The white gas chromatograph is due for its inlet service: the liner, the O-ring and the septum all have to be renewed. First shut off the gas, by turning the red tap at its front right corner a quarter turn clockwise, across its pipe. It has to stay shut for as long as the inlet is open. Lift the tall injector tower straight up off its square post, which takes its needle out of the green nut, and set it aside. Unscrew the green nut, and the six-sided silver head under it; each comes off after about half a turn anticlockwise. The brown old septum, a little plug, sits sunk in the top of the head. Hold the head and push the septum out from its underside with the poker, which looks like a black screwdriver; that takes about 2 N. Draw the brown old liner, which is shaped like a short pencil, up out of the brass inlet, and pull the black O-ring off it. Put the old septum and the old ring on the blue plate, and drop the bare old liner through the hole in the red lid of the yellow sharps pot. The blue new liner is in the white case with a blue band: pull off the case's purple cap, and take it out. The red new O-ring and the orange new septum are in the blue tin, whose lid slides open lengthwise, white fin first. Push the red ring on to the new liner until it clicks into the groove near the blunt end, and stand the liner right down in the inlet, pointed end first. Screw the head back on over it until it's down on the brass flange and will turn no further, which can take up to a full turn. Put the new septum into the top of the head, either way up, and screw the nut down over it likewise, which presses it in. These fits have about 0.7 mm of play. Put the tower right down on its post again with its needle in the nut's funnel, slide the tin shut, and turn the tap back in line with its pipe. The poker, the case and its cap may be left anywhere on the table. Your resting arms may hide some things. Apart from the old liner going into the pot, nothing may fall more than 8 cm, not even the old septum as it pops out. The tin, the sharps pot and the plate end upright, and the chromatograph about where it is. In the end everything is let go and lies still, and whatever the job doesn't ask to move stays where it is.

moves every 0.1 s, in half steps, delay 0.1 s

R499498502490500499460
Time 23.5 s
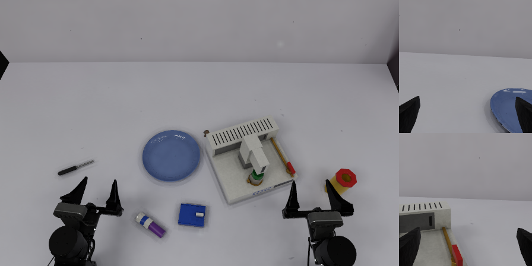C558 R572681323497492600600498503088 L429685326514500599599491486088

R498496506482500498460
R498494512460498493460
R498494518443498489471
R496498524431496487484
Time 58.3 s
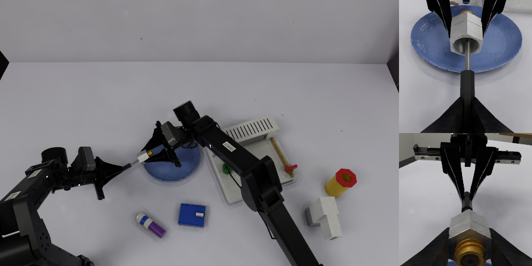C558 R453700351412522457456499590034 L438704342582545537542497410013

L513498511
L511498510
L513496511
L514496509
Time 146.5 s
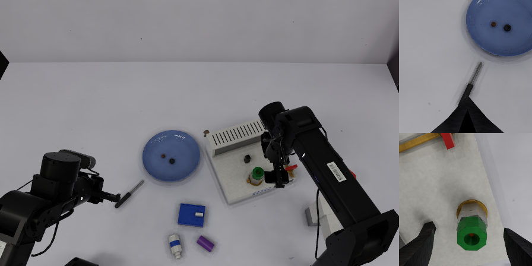C558 R548685335495600505502505400064 L437665317516582556596500472002

R607446441535410508500
R598456434546400501500
R583468429556396485500
R573480430564394473500
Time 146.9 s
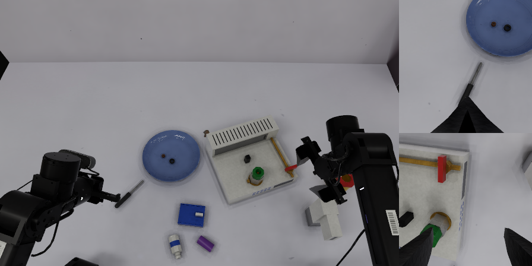C558 R569676322484596522545527415065 L437665317516582556596500472002

R556498435563398458500
R545508441563400445500
R533520454559408433500
R524526462553416425500
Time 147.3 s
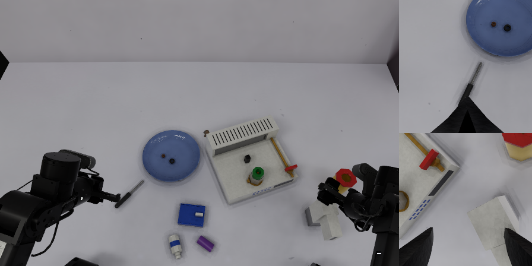C558 R581678307489588547588531463065 L437665317516582556596500472002

R513520479540436438500
R506510494529452453500
R501498504518470472500
R497490508511482485500
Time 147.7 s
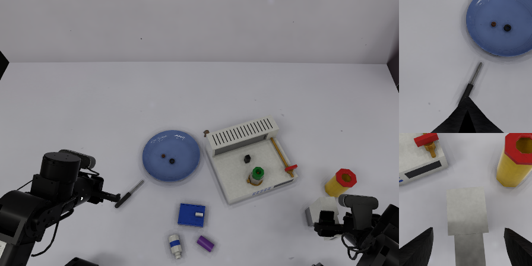C558 R584684301498579561600505497065 L437665317516582556596500472002

R497488509509488492500
R497488509508490494500
R497488509508492496500
R497488509508492496500
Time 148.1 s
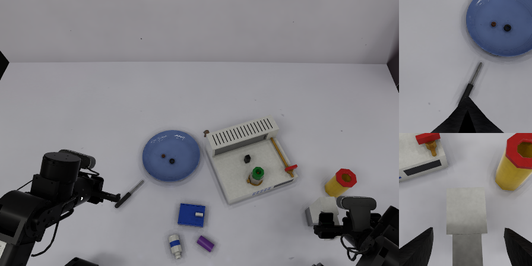C558 R584684302499579562600502500065 L437665317516582556596500472002

R496490505508494496500
R497492503505496498500
R499496502
hold
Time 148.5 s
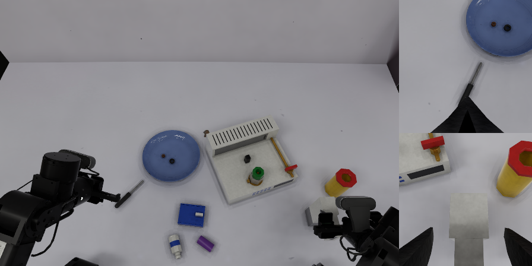C558 R584682302498577564600500503065 L437665317516582556596500472002

hold
hold
R501512504
R499524508
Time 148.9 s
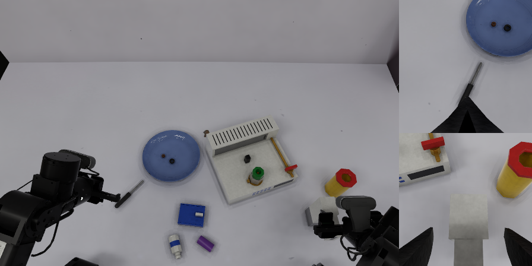C558 R584682303498576565600500503065 L437665317516582556596500472002

R501538515
R502546520
R504542518
R507532515
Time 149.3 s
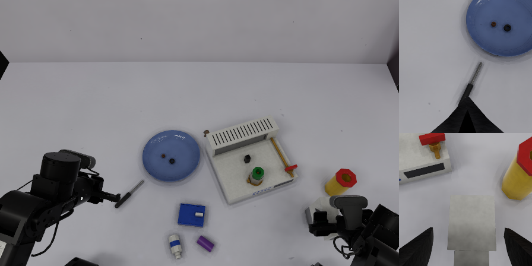C558 R583689305496576564600500505065 L437665317516582556596500472002

R508518509501504498463
R505508504500504500463
R503504499498504499476
R503504499498502499489
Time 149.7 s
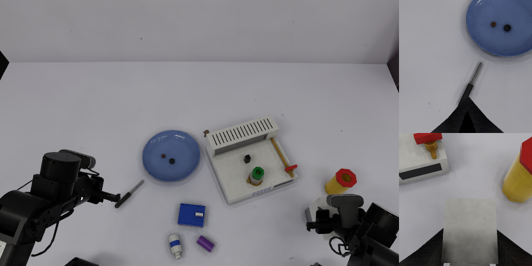C558 R584692307497576565600500504040 L437665317516582556596500472002

R505504498498502499489
R503504499498502499489
R501496498
R503488499
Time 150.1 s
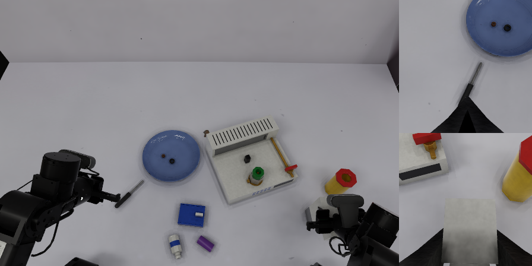C558 R584692307497576565600500504040 L437665317516582556596500472002

R503488499
R500490500
R499492502
R499492504
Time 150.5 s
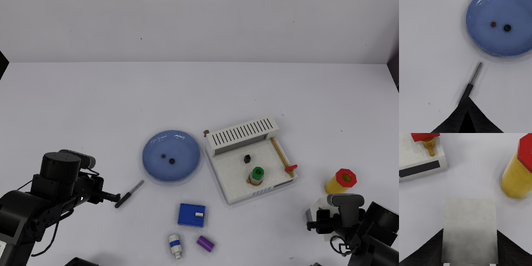C558 R584692306498578563600500503040 L437665317516582556596500472002

R499492504
R499492504
R499492504
R499494504
R499496502
hold
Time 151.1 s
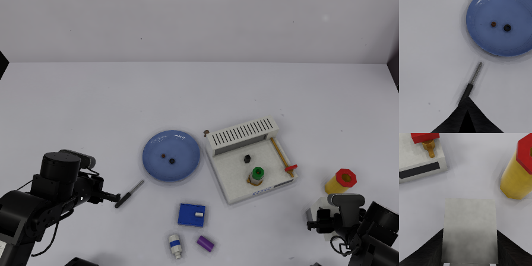C558 R584691307498577564600500503040 L437665317516582556596500472002

hold
hold
hold
R499480502
R501462503
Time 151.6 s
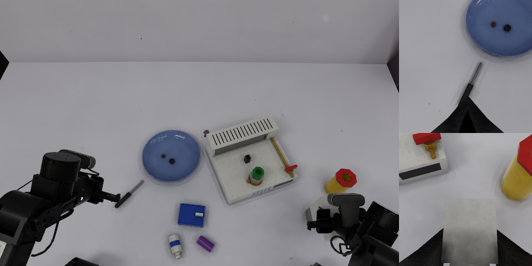C558 R584690307498577564600500503040 L437665317516582556596500472002

R496436530500496500490
R491422556497494501490
R480414582497494501490
R473418592497494501490
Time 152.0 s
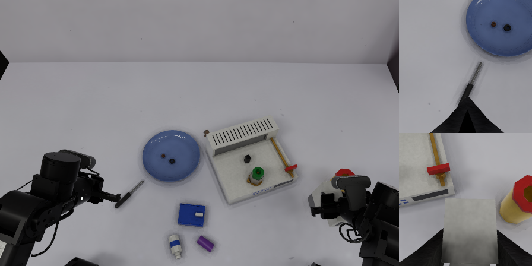C558 R582677315494576565600500509040 L437665317516582556596500472002

R457426595497492501490
R446434596498492499490
R427452589498490499490
R414468585498488499490
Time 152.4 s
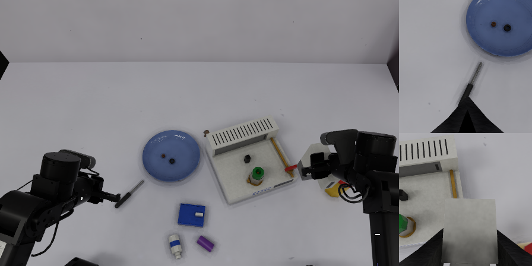C558 R572661334488576564598501518040 L437665317516582556596500472002

R399492573498488499490
R390508564499490497490
R385534541499492497490
R387550527501494498490
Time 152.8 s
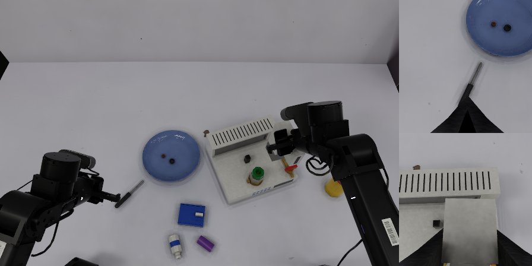C558 R550660347480577561595501530040 L437665317516582556596500472002

R425550515501498498490
R463544511
R497524509503506497490
R506508508503506497490
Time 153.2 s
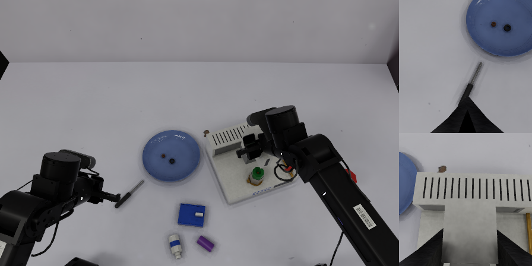C558 R535669349476577559593502536040 L437665317516582556596500472002

R506500506
R507502504
R509502505
R509502505
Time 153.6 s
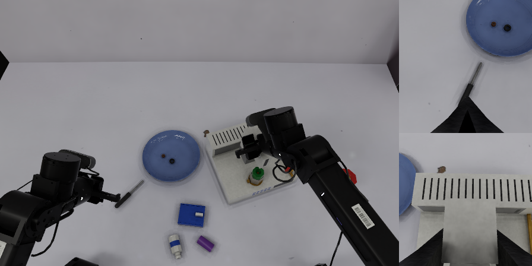C558 R535669349476577560594502535040 L437665317516582556596500472002

R506502502
R504502501
hold
hold
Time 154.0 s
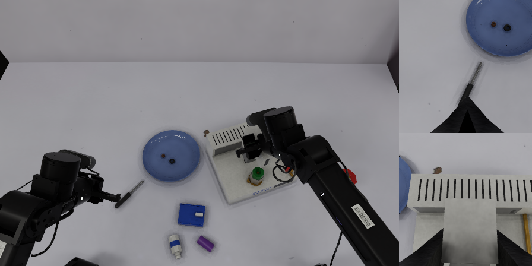C558 R536669350478577560594500534040 L437665317516582556596500472002

hold
R500510500
R500518500
R500520500
R499518502
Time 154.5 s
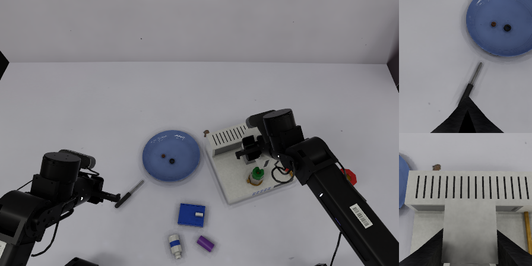C558 R536672350479577560594500533040 L437665317516582556596500472002

R500522500
R500526500
R502528501
R500528500
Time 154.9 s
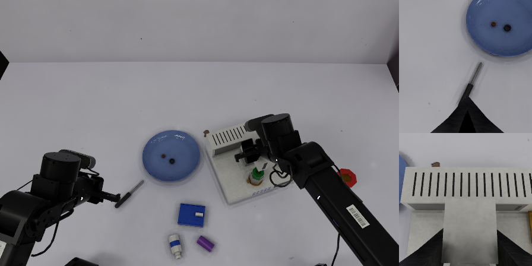C558 R535676350478577560594500533040 L437665317516582556596500472002

R500526500
R500524500
R500514500
R501504498
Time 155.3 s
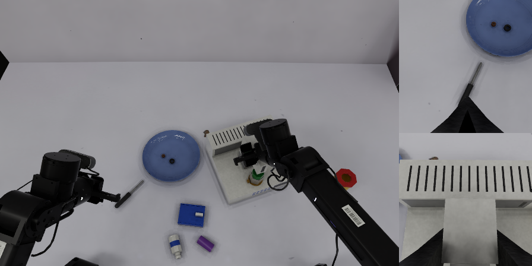C558 R535681350478576561594500533040 L437665317516582556596500472002

hold
R500504500
R501504498
R501504498
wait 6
R500502500500500500527
R500502500500500500527
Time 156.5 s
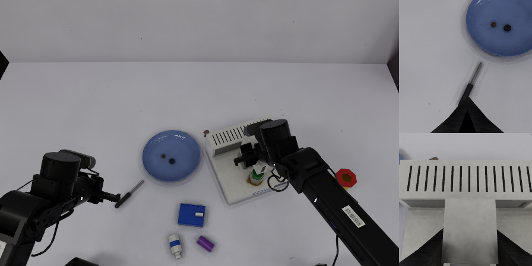C558 R535681350478576561594500533044 L437665317516582556596500472002

R500502500498500499518
hold
hold
hold
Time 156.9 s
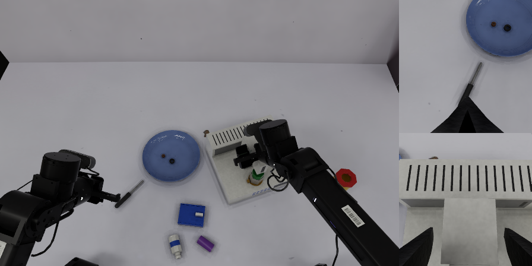C558 R535681350478576561594500533065 L437665317516582556596500472002

hold
R503486492
R506474487
R521444475492514504500
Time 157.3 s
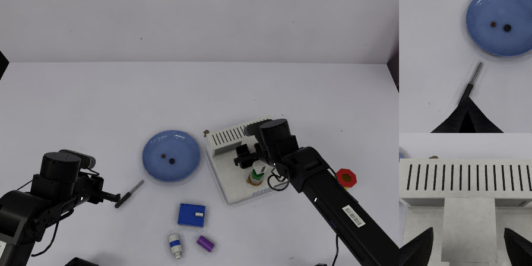C558 R536680349478577560594500533065 L437665317516582556596500472002

R535418465487530508500
R556444471472562514461
R571484478456588519461
R579524480446600522475
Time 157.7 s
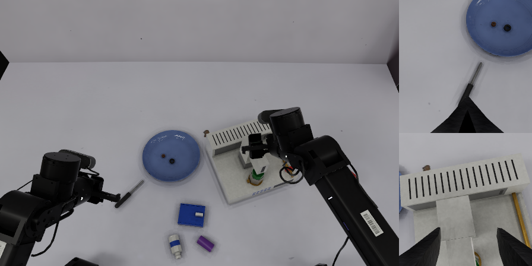C558 R542667346487581557599510508042 L437665317516582556596500472002

R579536478448604522493
R577550480450604523500
R574562481450604523500
R568578481452598522500
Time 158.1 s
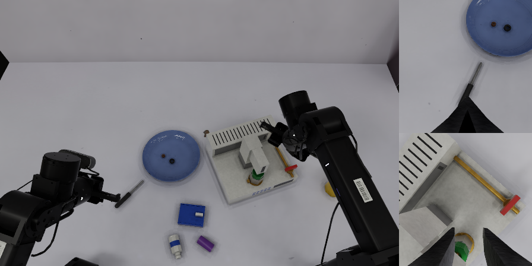C558 R557673344503595530581515443026 L437665317516582556596500472002

R561586481455594521500
R543572485467570516500
R527556488477548511500
R511528491488524504500
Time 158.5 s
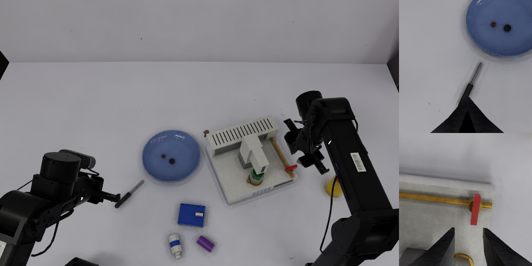C558 R568687343500600504539504408026 L437665317516582556596500472002

R502512494494510500500
R500504494
R502504494
R502504494
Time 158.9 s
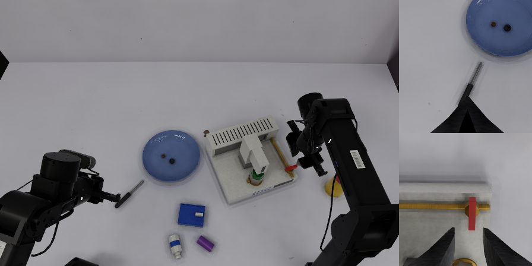C558 R568690343499600502533502406026 L437665317516582556596500472002

R502502494
R502502494
R504502495
R503502497
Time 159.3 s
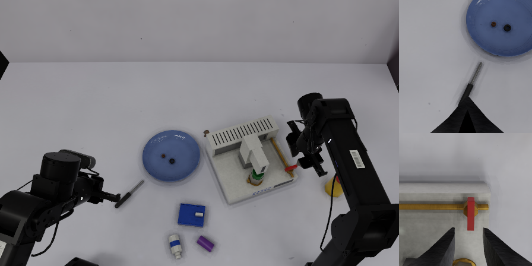C558 R568690342499600501532501405026 L437665317516582556596500472002

hold
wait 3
R496514499
R494528498
R495540502
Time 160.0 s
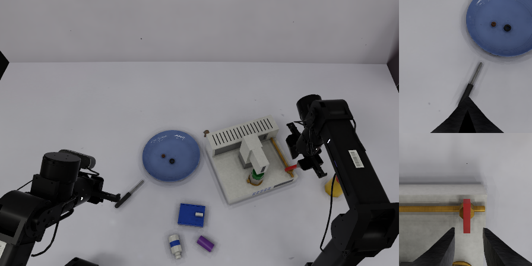C558 R568692341500600499532499405026 L437665317516582556596500472002

R496546507504498501500
R497540508
R497532509506498502500
R497516508506498502474
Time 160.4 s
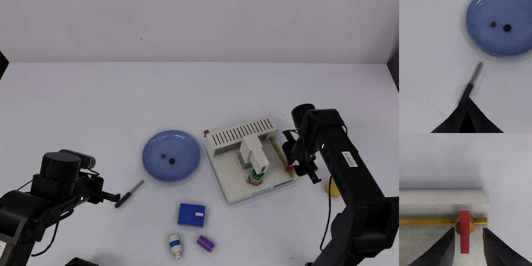C558 R568701341500600498533498405026 L437665317516582556596500472002

R497502508506500502474
R497496503504500501488
R497496501502498501493
R500496500502500501493
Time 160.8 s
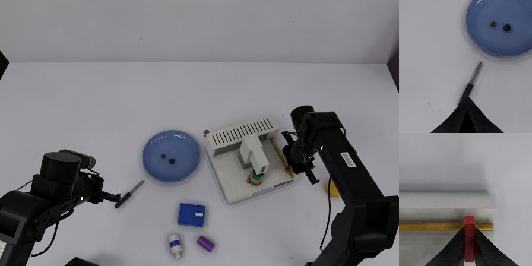C558 R568703341499600500533500406008 L437665317516582556596500472002

R498496499502500501493
R497498501502486501493
R500498500500474500493
R500498500500440500493
R498498499500414500493
R498498499500394500493
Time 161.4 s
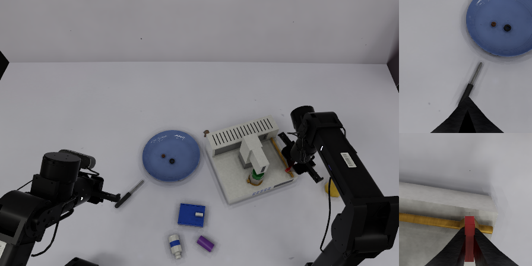C558 R568703341499600500554500416008 L437665317516582556596500472002

R500498500501384498493
R498498499501380498493
R498498499500380500493
R498498499500386500493
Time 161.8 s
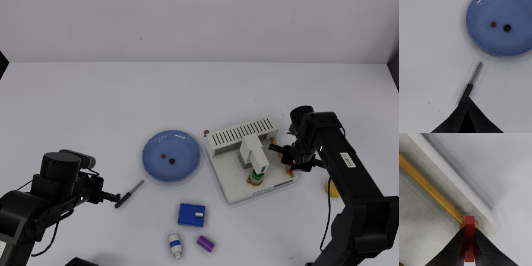C558 R568703341500600500595500470008 L437665317516582556596500472002

R498498499500390500493
R498498499500416500493
R498498499500442500493
R498498499500470500519
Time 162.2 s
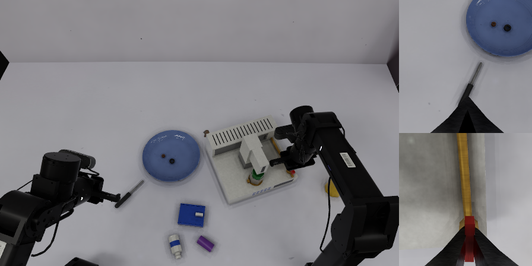C558 R568703341500600500596500529008 L437665317516582556596500472002

R498498499500486500519
R497498501499494502513
R497498503
R497498503
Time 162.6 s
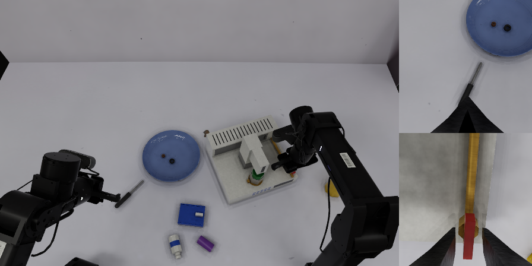C558 R568702341501600500593499538025 L437665317516582556596500472002

R494500504
R494500504
R497500503
hold
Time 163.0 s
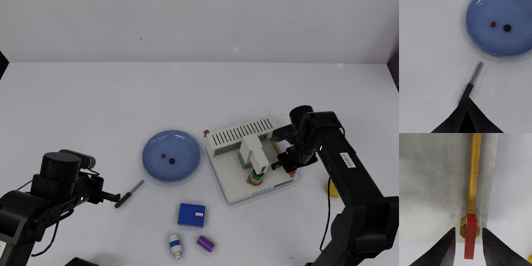C558 R568702341500600500593500538025 L437665317516582556596500472002

hold
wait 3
R500482500
R500464500
R500428481510506501500
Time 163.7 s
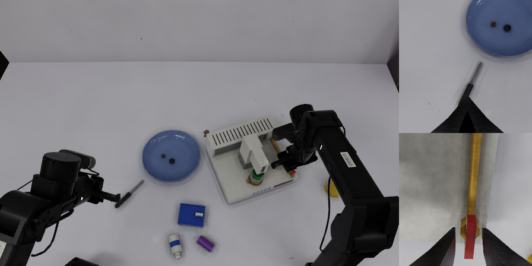C558 R568700342500600501592500538025 L437665317516582556596500472002

R501404465518510504500
R505394434539522511500
R507402411556532515500
R506408407562538517500
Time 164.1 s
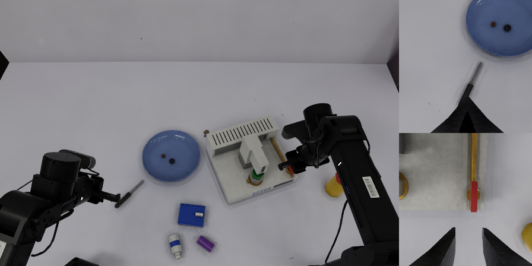C558 R568683333496598519595498531025 L437665317516582556596500472002

R507412418564538517500
R505436441548530514500
R505456461533522509500
R505482487518512504500
